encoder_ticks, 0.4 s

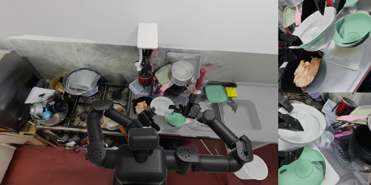R joints -72 -92 68 -127 -161 28 -44, 421 -239 202, 45 41 -79, -20 -82 -54, 46. L joints -91 20 -106 -135 -55 64 -84, 412 -82 199, 66 -27 -70, -32 74 -58, 7. Camera -154 10 1321, 54 2 -84, 4 -100 1
1230,996,2817,605,214,2362,1544,46,1011,2276,845,508,1424,2780,1095,7

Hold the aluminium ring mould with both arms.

1231,999,2818,602,217,2355,1544,0,1011,2276,845,508,1424,2779,1095,0
